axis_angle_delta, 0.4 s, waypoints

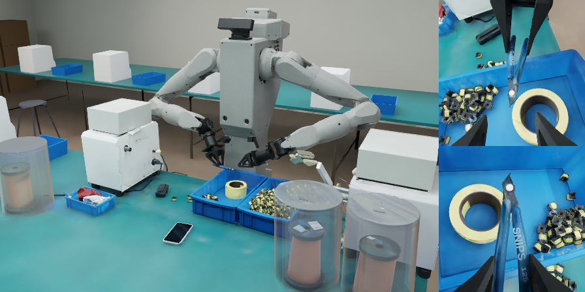R 300 -1 155, 33 59 -74, 94 -21 25, 31. L 310 124 185, 10 -85 -51, -96 6 -27, 46. Camera 1926 870 923, -83 -44 -34, -47 88 0

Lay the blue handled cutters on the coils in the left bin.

right position: 0.5 1.8 1.0; rotation: 0.14 -0.30 0.94 4.0; gripper: 0.0
left position: 0.0 0.0 0.0; gripper: 4.6
